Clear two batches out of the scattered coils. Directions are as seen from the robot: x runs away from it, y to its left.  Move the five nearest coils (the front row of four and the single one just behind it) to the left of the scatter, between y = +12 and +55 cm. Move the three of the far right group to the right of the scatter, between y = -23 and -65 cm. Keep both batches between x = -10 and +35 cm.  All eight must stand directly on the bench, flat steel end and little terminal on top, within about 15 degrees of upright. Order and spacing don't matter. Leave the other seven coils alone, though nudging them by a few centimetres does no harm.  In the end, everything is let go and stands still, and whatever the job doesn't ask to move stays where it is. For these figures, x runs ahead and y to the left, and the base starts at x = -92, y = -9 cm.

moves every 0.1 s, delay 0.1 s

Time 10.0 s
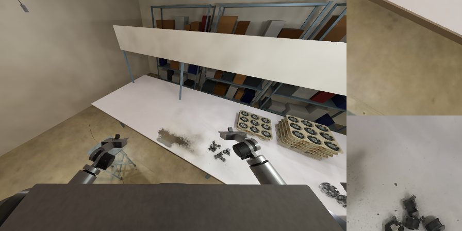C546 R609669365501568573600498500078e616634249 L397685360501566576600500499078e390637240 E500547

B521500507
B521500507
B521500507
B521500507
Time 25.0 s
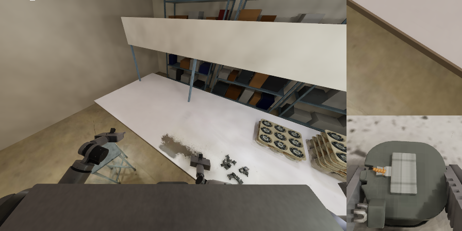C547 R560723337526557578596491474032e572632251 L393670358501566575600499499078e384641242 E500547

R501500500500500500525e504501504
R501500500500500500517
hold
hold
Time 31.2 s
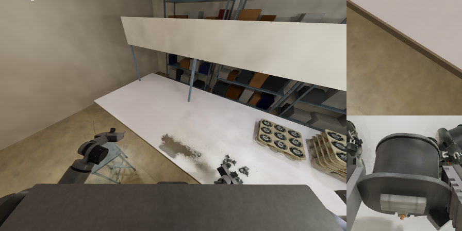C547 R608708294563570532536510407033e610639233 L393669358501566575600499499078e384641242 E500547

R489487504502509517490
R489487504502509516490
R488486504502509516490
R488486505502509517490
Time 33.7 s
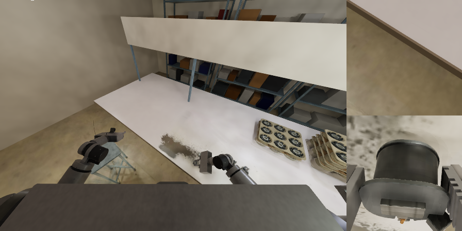C547 R545720316453586520475508404033e594640240 L393669358501566575600499499078e384641242 E500547

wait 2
R500506500
R500512500
R500510501
R500506501e511500505
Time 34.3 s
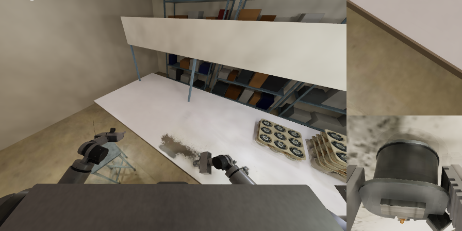C547 R545723315453586519475508404033e594640241 L393669358501566575600499499078e384641242 E500547

R500504500e513500504
R502505500
R500503500
R500502500
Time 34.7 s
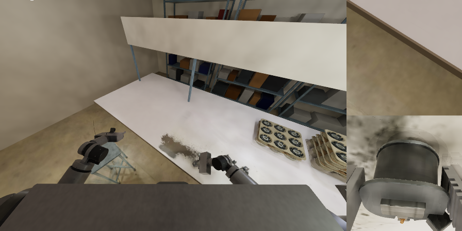C547 R545724316453586520474508404033e597640242 L393669358501566575600499499078e384641242 E500547

R500501500500500500523e507500502
R500500500500500500523e507500502
R501501500500500500517
hold
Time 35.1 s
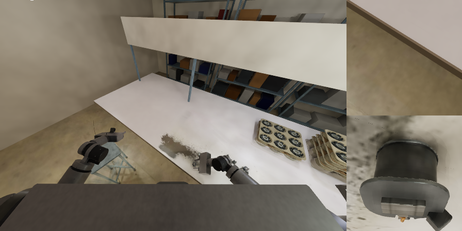C547 R545725315453586519475508404056e598640243 L393669358501566575600499499078e384641242 E500547

hold
hold
R500490500
R500480500
R501473500498501492500
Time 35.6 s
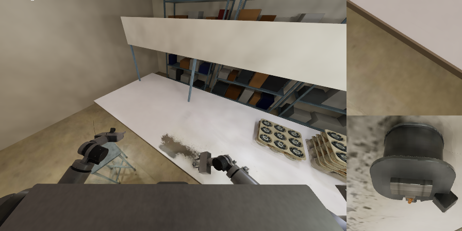C547 R545721316452586520474508404056e598640242 L393669358501566575600499499078e384641242 E500547

R502469499496501484500
R507470498494504484500e494497516
R512473497492508486500e499496521
R509486498495504492500
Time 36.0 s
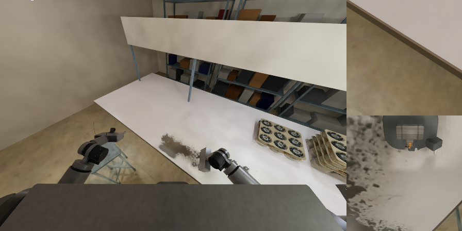C547 R547709315471595514470505405056e595639245 L393669358501566575600499499078e384641242 E500547

R502496500
hold
hold
R516508496497502496500e504500503
R557521487489508485500e514499509
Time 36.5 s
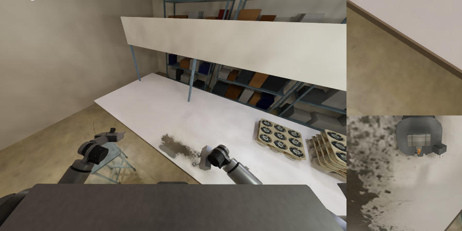C547 R549706316476596513468505406056e595639248 L393669358501566575600499499078e384641242 E500547

R604528475480516473500e525497517
R634519466476522466500e532495521
R637501462477524465500e534493521
R614486465482522469500e529492517
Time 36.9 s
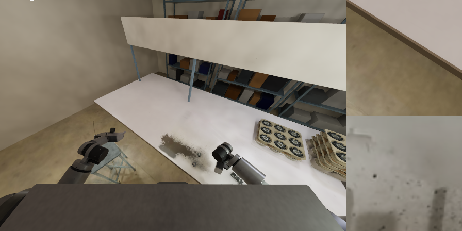C547 R594715303516597484444496417056e605637255 L393669358501566575600499499078e384641242 E500547

R572484476489515480500e519495510
R528492490496506492500e508498504
R505499498
hold
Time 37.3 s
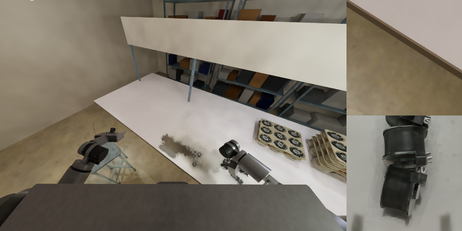C547 R619711294534588467429500429056e612635259 L393669358501566575600499499078e384641242 E500547

hold
hold
R501505499500501500490
R502510498499501500490
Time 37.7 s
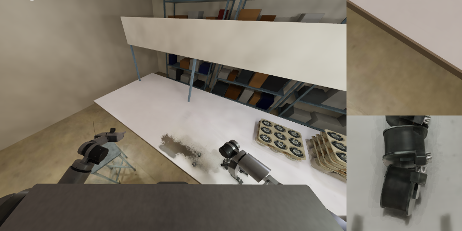C547 R619711294534588467429500429056e612635259 L393669358501566575600499499078e384641242 E500547

R502512497499501500500
R502512498499502499500
R502512498
R502512498500501500500
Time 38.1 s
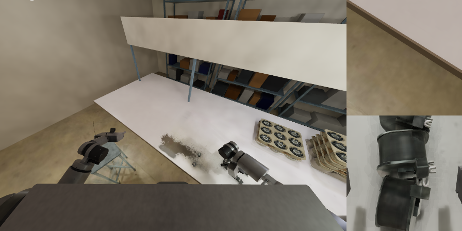C547 R621715293534587464428500431047e612635260 L393669358501566575600499499078e384641242 E500547

R502512497500502500500
R502512497
R502511497499501499500
R503511496
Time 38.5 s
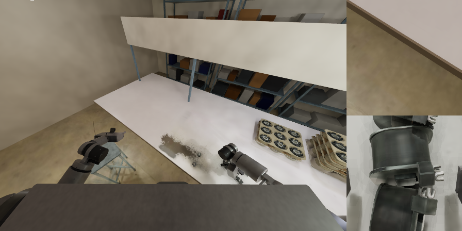C547 R621720292533587463426500432047e611635260 L393669358501566575600499499078e384641242 E500547

R503508497
R502506498
R501505499
R501504499
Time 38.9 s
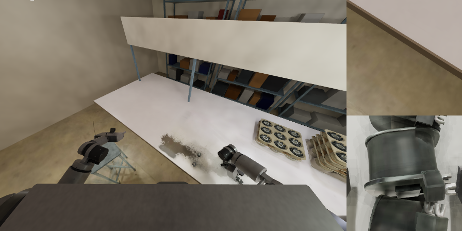C547 R622724291534586463426500433047e610635261 L393669358501566575600499499078e384641242 E500547

R501502499
R501501499
R500501500500500500460
R500501500500500500460
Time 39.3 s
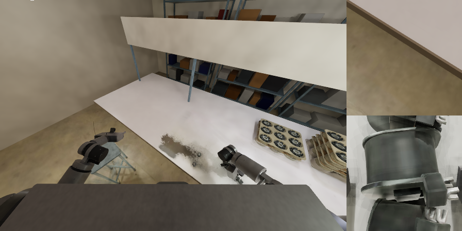C547 R623725291534586463426500433047e610635261 L393669358501566575600499499078e384641242 E500547

R500501500500500500469
R500500500501500500469
R500500500501500500469
R500491499
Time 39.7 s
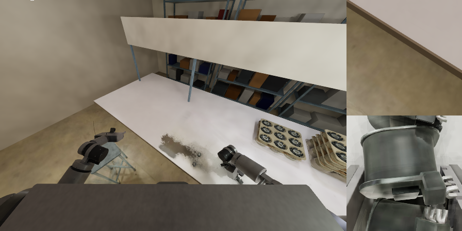C547 R623725291534586463426500433032e610635261 L393669358501566575600499499078e384641242 E500547

R500481500
R501472500
R501467499
R498470504506501505490
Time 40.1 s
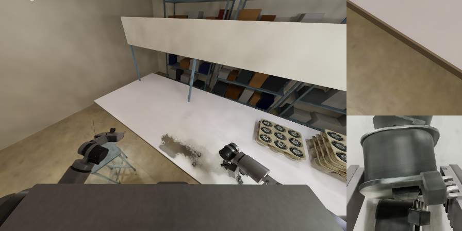C547 R622716291534587464426500432032e613635258 L393669358501566575600499499078e384641242 E500547

R494474510512502511490
R493475515514502513490
R491475519514502512490
R494486511508502507490
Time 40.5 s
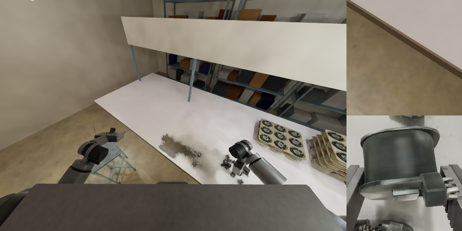C547 R619704297519596478425500434032e619636251 L393669358501566575600499499078e384641242 E500547

R499497502
hold
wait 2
R498501499500499501490e500500500
R493505498499496504490e500500500
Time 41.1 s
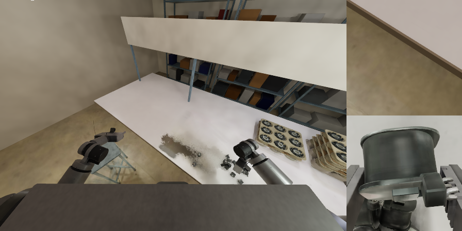C547 R618702298515597482424500435032e621636249 L393669358501566575600499499078e384641242 E500547

R486511497498493508490e501500499
R478516496497490512490e502500498
R471519494497488516490e502500497
R466520492499487519490e503500495
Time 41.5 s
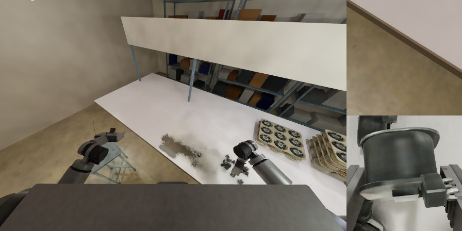C547 R610707297503598480434487426032e621636249 L393669358501566575600499499078e384641242 E500547

R461520491500487522490e504500494
R458518491501487524490e504500496
R456515493503488525490e504500496
R455512495505491525490e504500496
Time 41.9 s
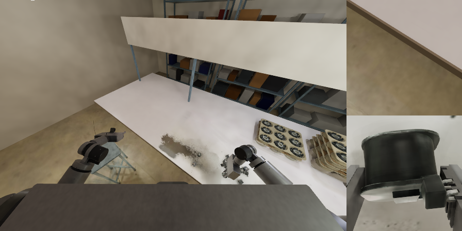C547 R593715293475594479459470414032e623636247 L393669358501566575600499499078e384641242 E500547

R457508499507494524490e504500496
R461504503508496523490e504500496
R466502507510498521490e504500496
R471500511511501519490e504500495
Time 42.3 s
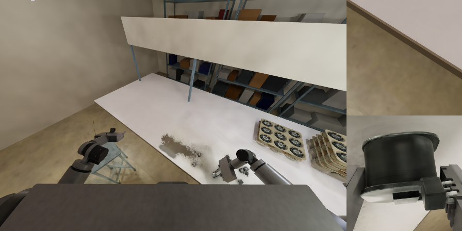C547 R577718293448584483478468408032e624636245 L393669358501566575600499499078e384641242 E500547

R478499514511504516490e504500495
R485499517511505513490e504500495
R490500516511506510490e504499495
R495500515509506507490e504500495
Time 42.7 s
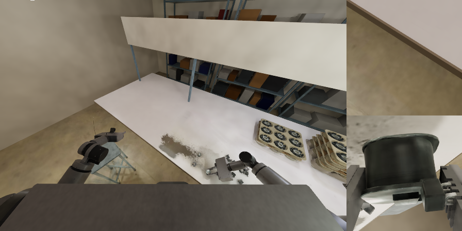C547 R567718300427569501481481404032e626636243 L393669358501566575600499499078e384641242 E500547

R499500513507505505490e502500497
R500500511505504503490e502500497
R501501506503503501490e502500498
Re501500498
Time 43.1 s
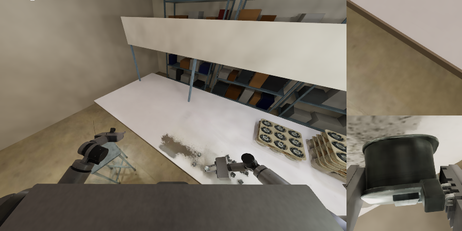C547 R566718305424564512476489404032e627636242 L393669358501566575600499499078e384641242 E500547

hold
hold
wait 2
R500503500
R500506500
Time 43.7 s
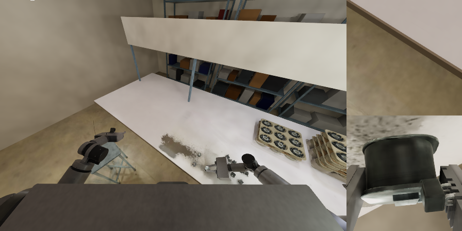C547 R567718305424563513474490404032e627636242 L393669358501566575600499499078e384641242 E500547

R499507500
R499507500
R500507500
R500506500
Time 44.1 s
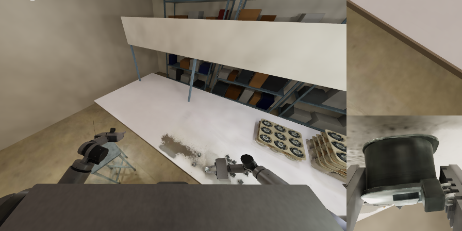C547 R567722304424564513475489404032e626636243 L393669358501566575600499499078e384641242 E500547

R499504501
R500504501
R500503500
hold
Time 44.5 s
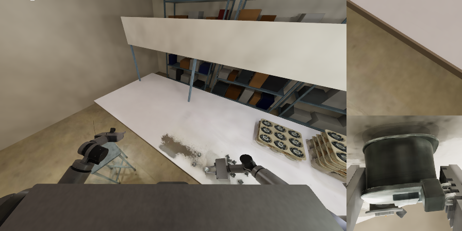C547 R567723304424564513475489404032e625636245 L393669358501566575600499499078e384641242 E500547

R500501500500500500525
R500501500500500500525
R500500500500500500517
hold
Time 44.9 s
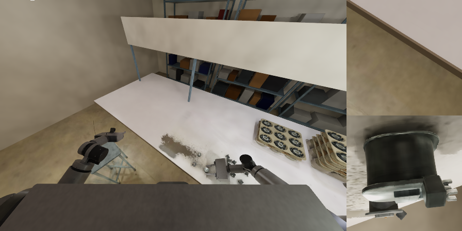C547 R567724304424564513475489404056e625636245 L393669358501566575600499499078e384641242 E500547

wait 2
R500490500
R500480500
R502473499498499492500
R502469499496498485500
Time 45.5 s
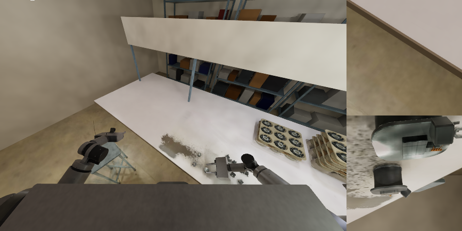C547 R566717306425565513474489404056e627636242 L393669358501566575600499499078e384641242 E500547

R506477497497497482500
R510486497496497481500
R512488497496497481500
R514487498497497482500
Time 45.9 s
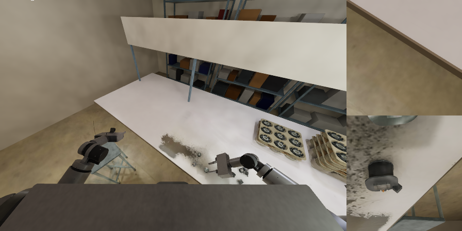C547 R569708304444583506473488404056e633633242 L393669358501566575600499499078e384641242 E500547

R515487497496497482500
R514487498495497482500
R508492500498498490500
R502498501
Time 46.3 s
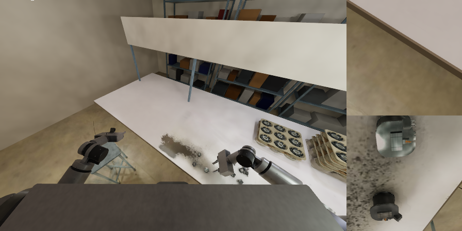C547 R575704303465594498473488404056e633632248 L393669358501566575600499499078e384641242 E500547

hold
hold
hold
R504503498498501498500e500500501
R514509496494505495500e500499505
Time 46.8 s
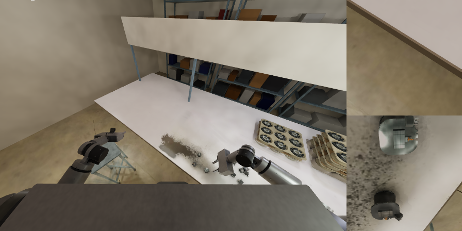C547 R575703303467594498474489404056e632632250 L393669358501566575600499499078e384641242 E500547

R527516492490511490500e501498508
R539519490486516485500e500496513
R550519488484520481500e500495516
R556516487484523478500e500494517
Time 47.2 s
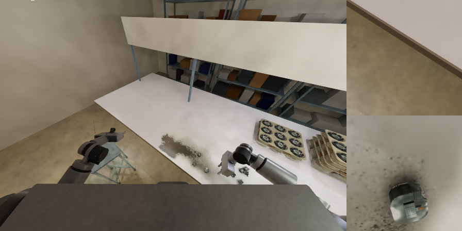C547 R588710299482598487453480414056e632630254 L393669358501566575600499499078e384641242 E500547

R559510485485524476500e500494518
R559504486487524476500e500493517
R554498487489522477500e500493516
R546494489491519479500e500494514
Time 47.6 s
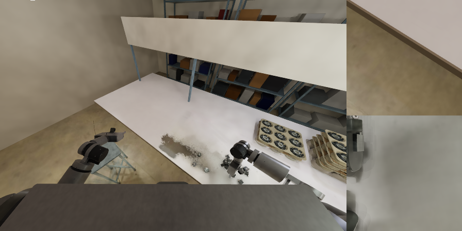C547 R612713293508594468420486441056e632628261 L393669358501566575600499499078e384641242 E500547

R535493492494515484500e499495511
R520495495497509491500e500497506
R507498498499503496500e500499503
hold
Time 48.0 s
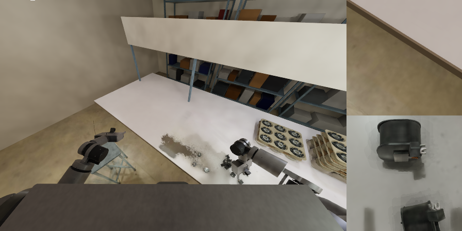C547 R625711290519589458409499458056e632626265 L393669358501566575600499499078e384641242 E500547

hold
hold
hold
R501505498499500500490
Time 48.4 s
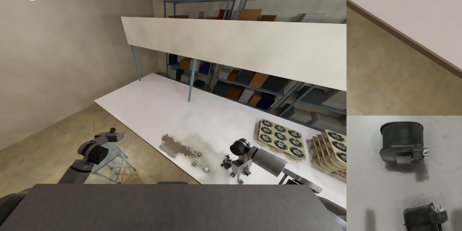C547 R625711290520589458409500458056e632626265 L393669358501566575600499499078e384641242 E500547

R502510497499499500490
R502512497
R501512497499499499500
R502512496
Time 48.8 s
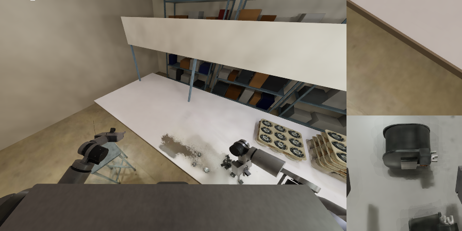C547 R626715289521588457410500457047e631626265 L393669358501566575600499499078e384641242 E500547

R501512497
R502511497499500500500
R502512496498499500500
R501511496
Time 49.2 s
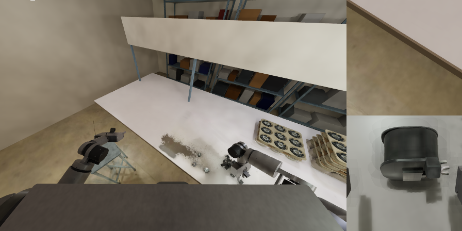C547 R627720287522587455410500457046e629627265 L393669358501566575600499499078e384641242 E500547

R501511495
R502509496
R501506497
R501504498
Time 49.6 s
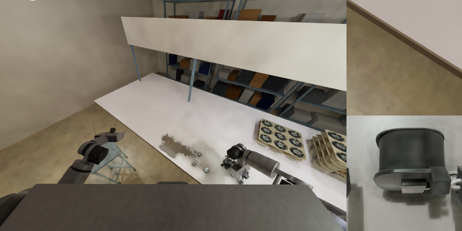C547 R628723286522587455410500456046e627628266 L393669358501566575600499499078e384641242 E500547

R501503498
R500503499
R500502499
R500501500500500500460
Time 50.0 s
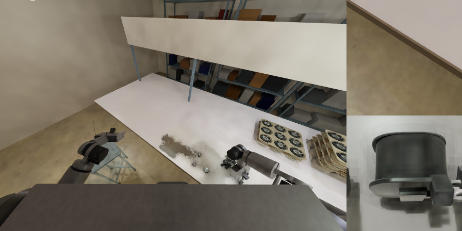C547 R628725285522587455410500456046e627628265 L393669358501566575600499499078e384641242 E500547

R500501500500500500460
R500500500500500500469
R500500500500500500469
R500500500500500500469
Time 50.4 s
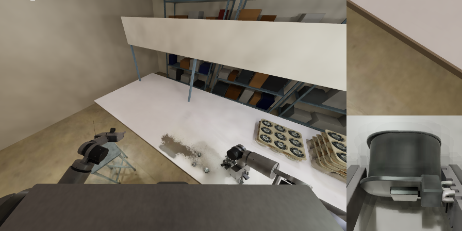C547 R628725285522587455410500456032e627628265 L393669358501566575600499499078e384641242 E500547

R500490500
R500480500
R502472499
R502467499
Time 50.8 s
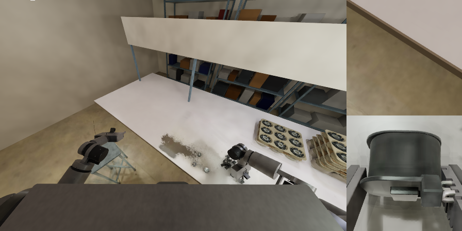C547 R627719285522587455410500456032e630627264 L393669358501566575600499499078e384641242 E500547

R498470504507504500490
R493474510515507501490
R490475514517507501490
R488475517517507501490
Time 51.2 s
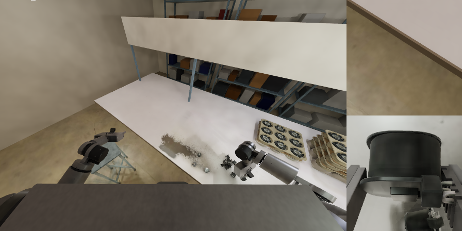C547 R625708287519591464408503461032e638626258 L393669358501566575600499499078e384641242 E500547

R486475518517508502490
R487475518517508502490
R487475518517508502490
R486475518517507502490
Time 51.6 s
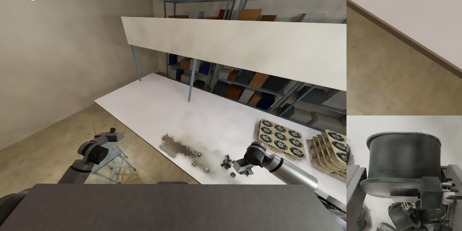C547 R619696296513599490403510476032e642626250 L393669358501566575600499499078e384641242 E500547

R486475518517507501490
R486474518517508501490
R492485510509504501490
R498497503
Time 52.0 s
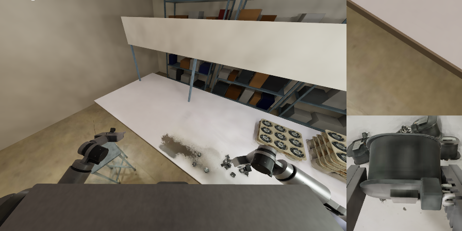C547 R613686304511599512401512489032e643627246 L393669358501566575600499499078e384641242 E500547

hold
hold
hold
R501501503501501500490e499501499
R502503512504504500490e497503500
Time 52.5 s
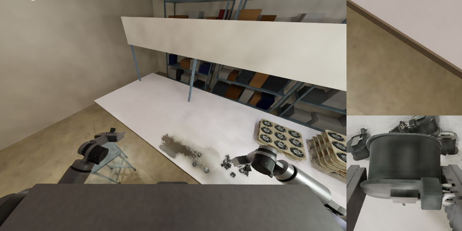C547 R613685304511599513401512490032e642627245 L393669358501566575600499499078e384641242 E500547

R503505525508508500490e493505501
R504507537511511501490e489507502
R507507546514513500490e485508503
R511507551516514500490e482510504
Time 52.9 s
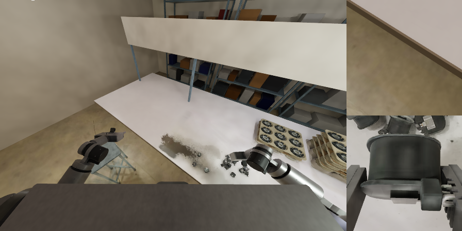C547 R615688316513596524401513504032e639629246 L393669358501566575600499499078e384641242 E500547

R514508554518514499490e480510503
R515508555518514498490e477511504
R514508553518512497490e474511505
R512508548518509497490e473510503
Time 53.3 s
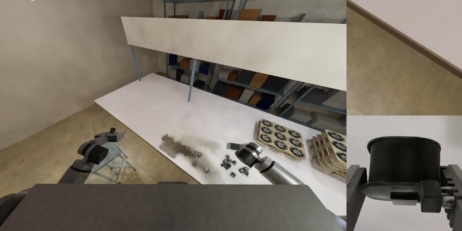C547 R621691339522587544404511528032e630633247 L393669358501566575600499499078e384641242 E500547

R507510542516505497490e472510502
R499513536514502496490e471508503
R489516530512499496490e471507503
R479520523510495497490e471506502
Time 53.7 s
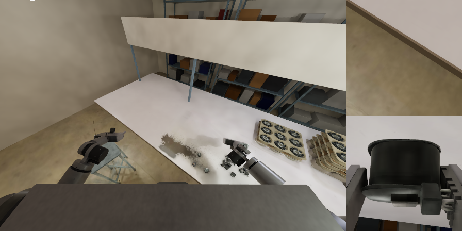C547 R623696356530573561407508536031e618637249 L393669358501566575600499499078e384641242 E500547

R469523517507492499490e472505501
R461527510504490500490e473504501
R456528504502489501490e475502501
R453528499500488502490e478502500
